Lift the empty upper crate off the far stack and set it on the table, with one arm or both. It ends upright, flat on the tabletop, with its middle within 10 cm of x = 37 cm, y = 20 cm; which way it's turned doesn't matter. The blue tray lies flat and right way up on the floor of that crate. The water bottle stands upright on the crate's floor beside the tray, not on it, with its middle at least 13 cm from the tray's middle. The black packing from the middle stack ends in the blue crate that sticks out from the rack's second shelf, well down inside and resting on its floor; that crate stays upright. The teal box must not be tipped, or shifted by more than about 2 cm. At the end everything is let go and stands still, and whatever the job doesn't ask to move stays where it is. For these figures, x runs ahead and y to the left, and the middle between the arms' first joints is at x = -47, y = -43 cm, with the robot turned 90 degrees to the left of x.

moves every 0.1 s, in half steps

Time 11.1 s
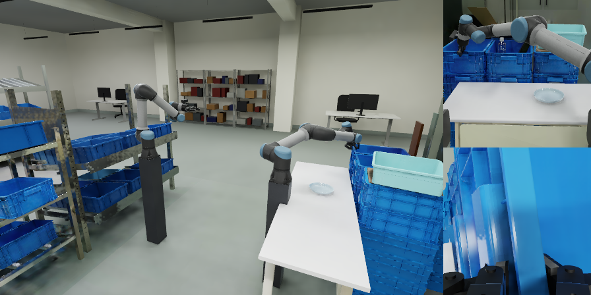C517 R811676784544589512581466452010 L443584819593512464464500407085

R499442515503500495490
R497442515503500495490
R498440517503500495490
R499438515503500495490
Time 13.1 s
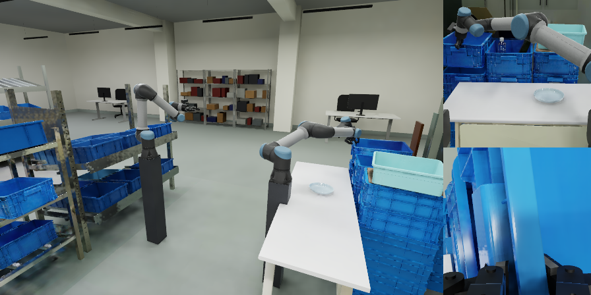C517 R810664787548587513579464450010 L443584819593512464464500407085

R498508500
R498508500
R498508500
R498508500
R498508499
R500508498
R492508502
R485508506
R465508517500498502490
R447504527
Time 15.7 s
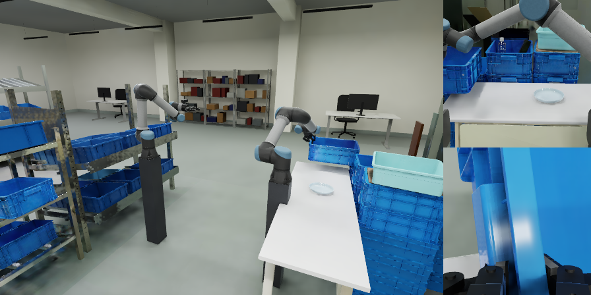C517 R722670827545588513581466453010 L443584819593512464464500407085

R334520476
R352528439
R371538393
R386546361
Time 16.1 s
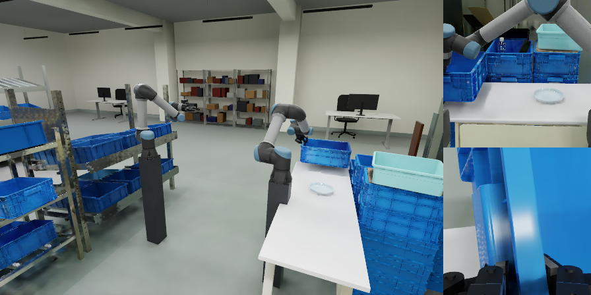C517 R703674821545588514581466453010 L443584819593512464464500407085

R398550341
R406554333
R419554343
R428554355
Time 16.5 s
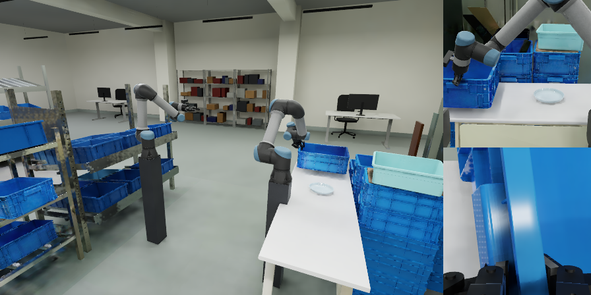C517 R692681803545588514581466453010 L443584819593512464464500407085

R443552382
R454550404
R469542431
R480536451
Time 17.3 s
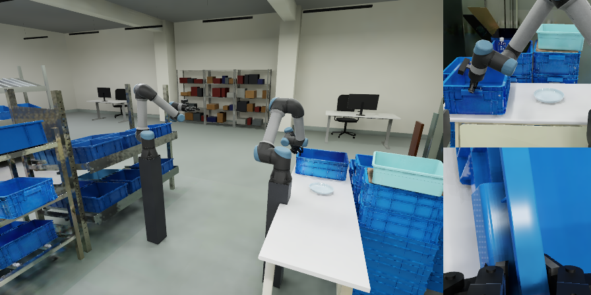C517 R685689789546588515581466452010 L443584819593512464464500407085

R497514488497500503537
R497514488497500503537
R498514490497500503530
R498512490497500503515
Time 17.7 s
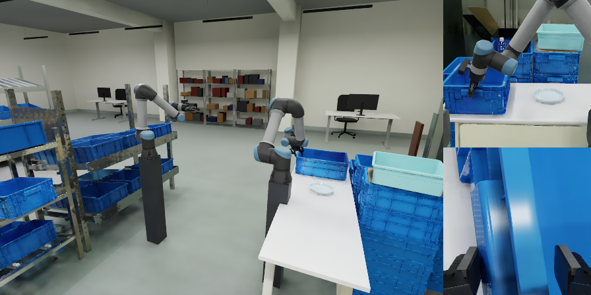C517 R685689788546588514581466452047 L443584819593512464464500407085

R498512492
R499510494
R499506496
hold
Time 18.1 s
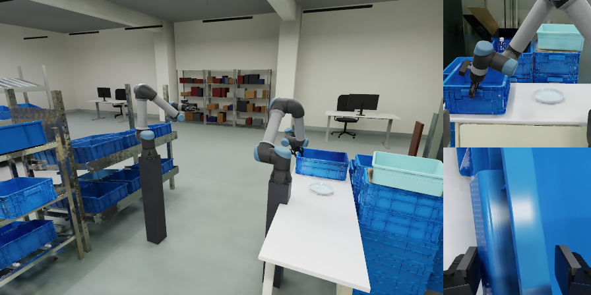C517 R684690787545589513581466453047 L443584819593512464464500407085

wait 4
R496490501
R492482500
R484462492
R474440486
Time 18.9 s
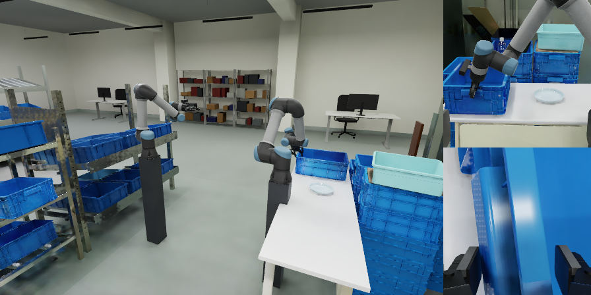C517 R684689787544589513581466453047 L443584819593512464464500407085

R472418460503504503500
R472402437506508507500
R485398395510514514496
R497398361513520520500
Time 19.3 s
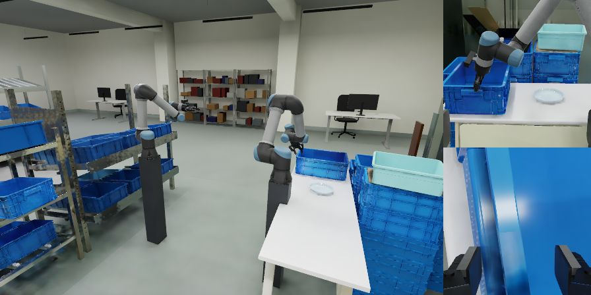C517 R681679779542590513581469450047 L443584819593512464464500407085

R514406326517526527492
R526414302518530531492
R535426286520532532492
R539438277521534534494
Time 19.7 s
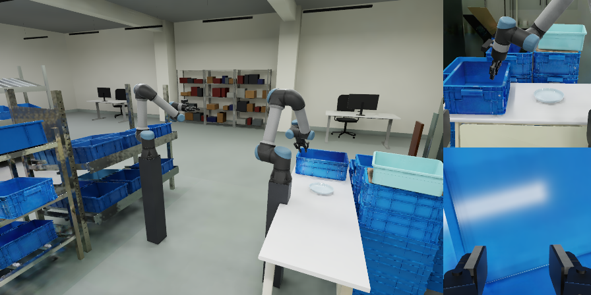C517 R684669757533593515577483439039 L443584819593512464464500407085

R540462274521534534495
R542482272521534534500
R542510274521534536500
R542532274521534536500
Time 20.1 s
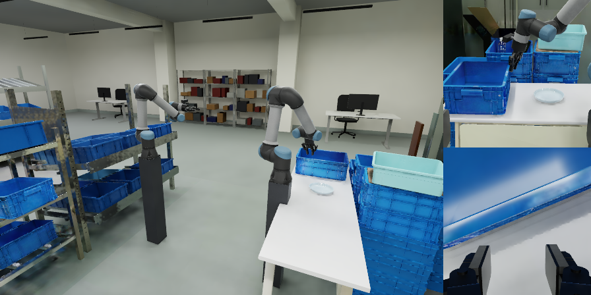C517 R689666729521596519569499428035 L443584819593512464464500407085

R542548274521534536500
R542560274521534534500
R542566274521534534500
R542568274521534534500
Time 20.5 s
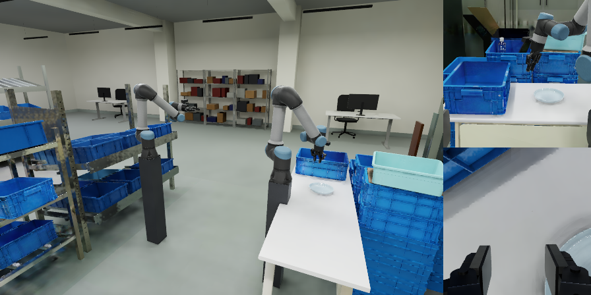C517 R695673702509596525557515419035 L443584819593512464464500407085

R542570274521534534500
R544570273521534536500
R543572276521534536500
R544570280521534534500
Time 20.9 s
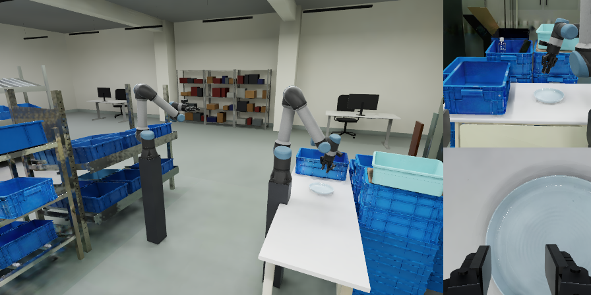C517 R701682674498595532542530414035 L443584819593512464464500407085

R539564301518532531500
R535556321517528527500
R528544362513522521500
R522532394510516516500
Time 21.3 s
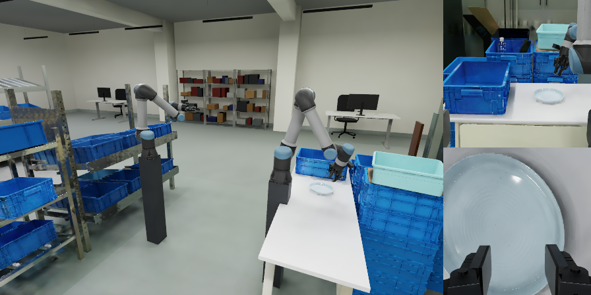C517 R705689653492592539527540412035 L443584819593512464464500407085

R515520433507510511500
R509512459503506505500
R505506478
R503502489
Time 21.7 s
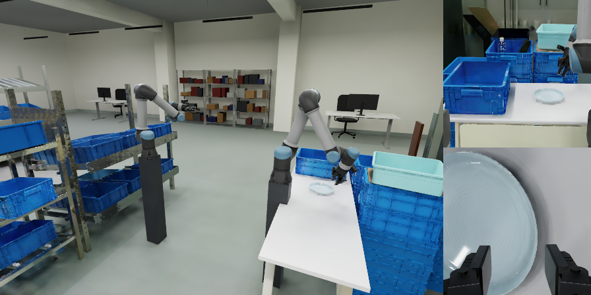C517 R706691647490590542523543413035 L443584819593512464464500407085

R502500493
R503498495
hold
hold
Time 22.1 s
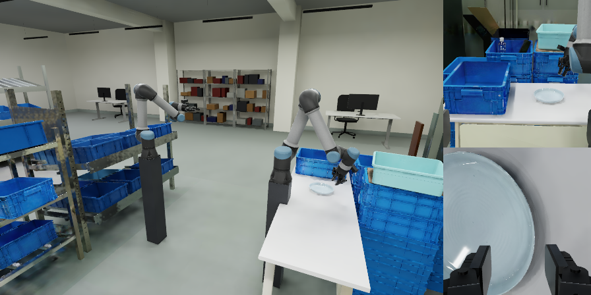C517 R706691646490590542523543413035 L443584819593512464464500407085

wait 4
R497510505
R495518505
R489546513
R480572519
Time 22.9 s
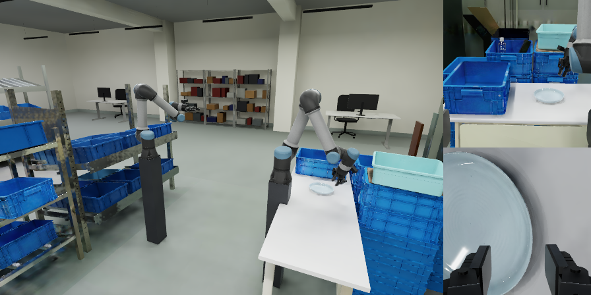C517 R706693646490591541523543412035 L443584819593512464464500407085

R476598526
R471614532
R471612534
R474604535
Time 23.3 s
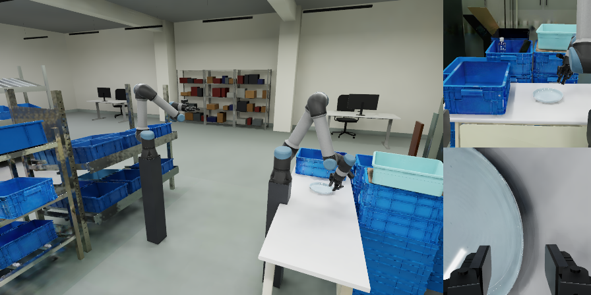C517 R703706649490591541523542412035 L443584819593512464464500407085

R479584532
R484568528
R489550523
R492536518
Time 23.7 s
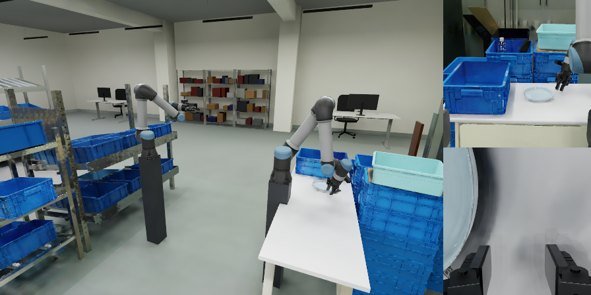C517 R702714652490591541523542412035 L443584819593512464464500407085

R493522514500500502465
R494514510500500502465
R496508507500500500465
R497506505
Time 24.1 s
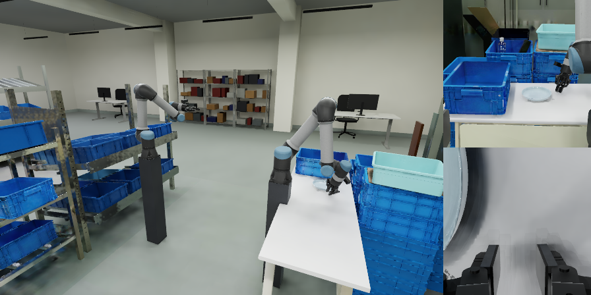C517 R701716653490591541523542412017 L443584819593512464464500407085

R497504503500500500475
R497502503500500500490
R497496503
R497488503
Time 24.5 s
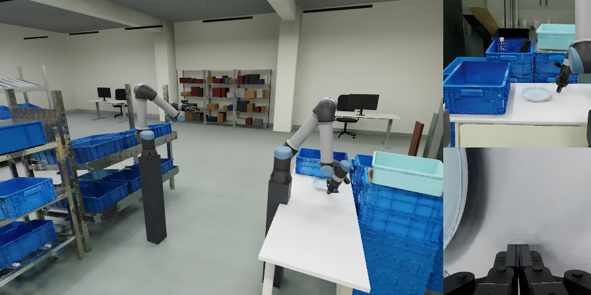C517 R701716653490591541523542412001 L443584819593512464464500407085

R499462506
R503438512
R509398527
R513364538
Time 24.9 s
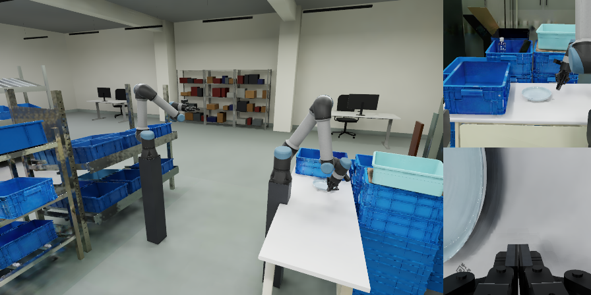C517 R701710655490591541523542412001 L443584819593512464464500407085

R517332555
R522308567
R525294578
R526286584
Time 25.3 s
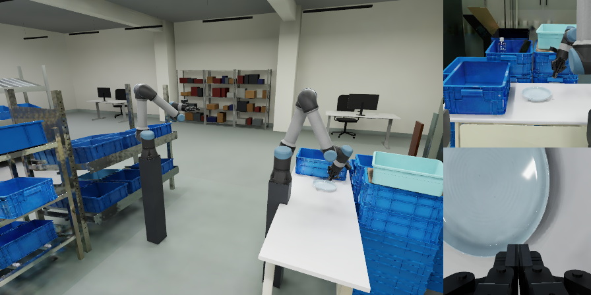C517 R704689662490591541523543412001 L443584819593512464464500407085

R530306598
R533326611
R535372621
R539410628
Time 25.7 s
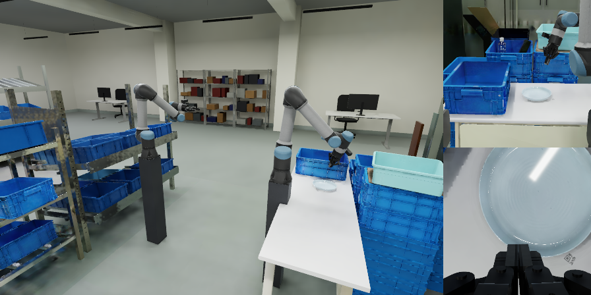C517 R707669675490591541523542412001 L443584819593512464464500407085

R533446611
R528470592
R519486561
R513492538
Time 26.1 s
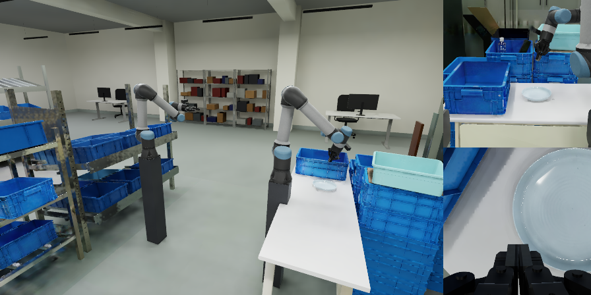C517 R711664686490591541523542412001 L443584819593512464464500407085

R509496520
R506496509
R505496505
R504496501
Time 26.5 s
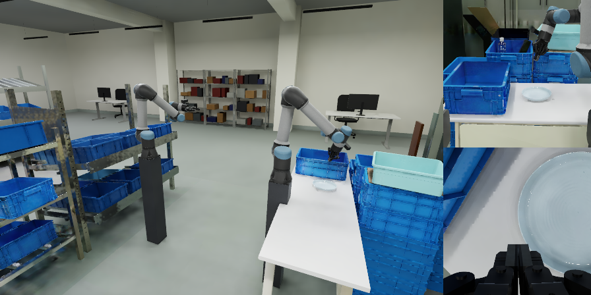C517 R711664688490591541523542412001 L443584819593512464464500407085

R502498501
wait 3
R500508490
R502516481
R504542458500500500514
R505564435500500502510
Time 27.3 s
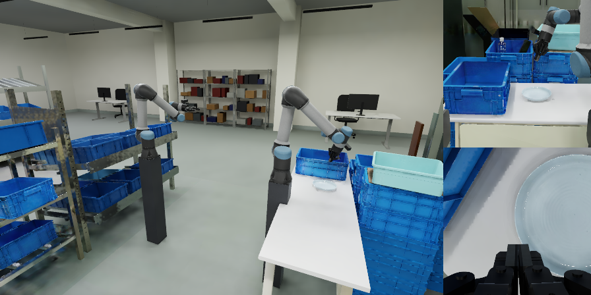C517 R712666686490591541523542412001 L443584819593512464464500407085

R508596404500500502521
R510620378500500502521
R511626374500500500522
R509624376500500500518
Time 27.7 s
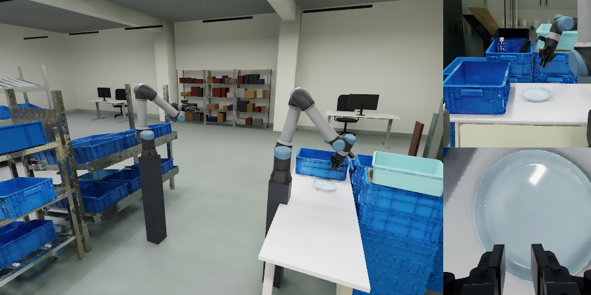C517 R714678674490590541523543412020 L443584819593512464464500407085

R505600400500500500515
R502578421500500500511
R500552449500500500506
R497532470
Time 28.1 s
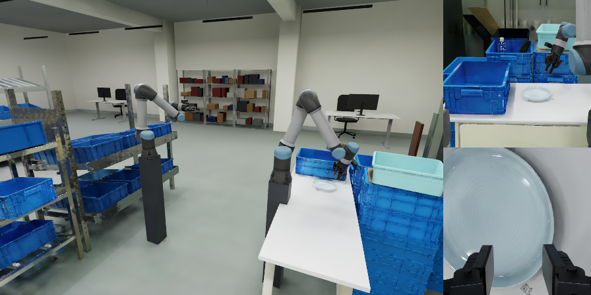C517 R715688664490590541523543412032 L443584819593512464464500407085

R496518483
R496510491
R495506495
R495504497
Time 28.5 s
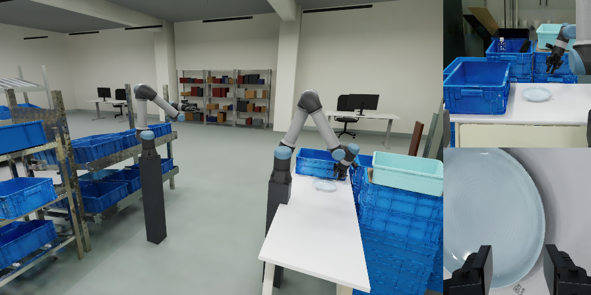C517 R715689662491590541523543412033 L443584819593512464464500407085

R496502499
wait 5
R500508502
R501518504
R500548508
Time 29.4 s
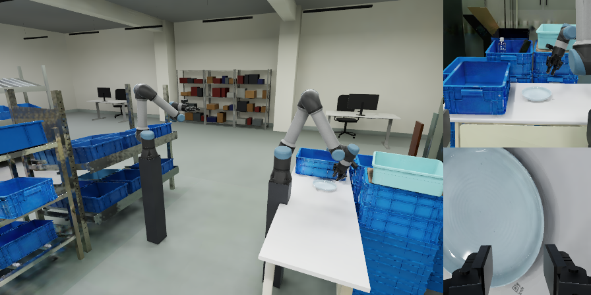C517 R714691662490590541523543412033 L443584819593512464464500407085

R499576513
R496602519
R495620524
R494618526
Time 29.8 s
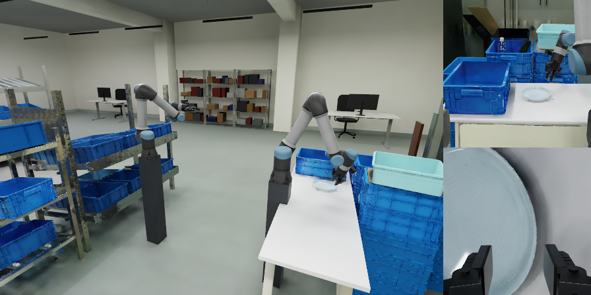C517 R714701664490591541523542412033 L443584819593512464464500407085

R494610526
R494588526
R493570524
R494550520
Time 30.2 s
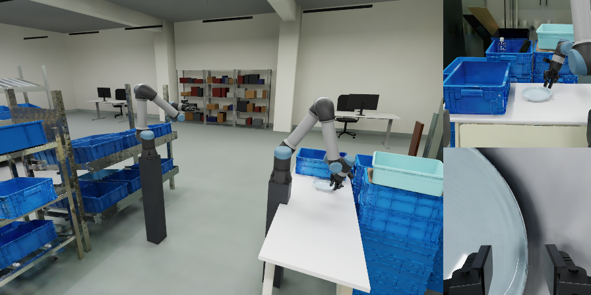C517 R713713666490591541523542412033 L443584819593512464464500407085

R496536515
R498522511500500500466
R500514508500500500466
R499508506500500500466
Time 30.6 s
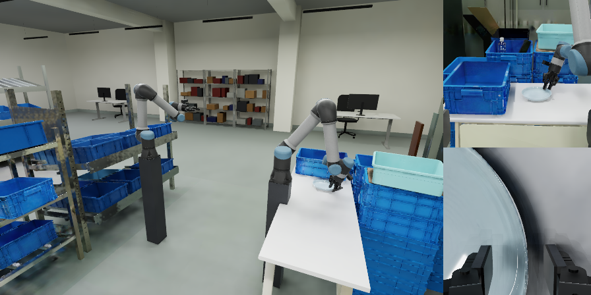C517 R713716668490591541523542412028 L443584819593512464464500407085

R501504504
R500502502500500500477
R500500502500500500492
R500492502500500500492
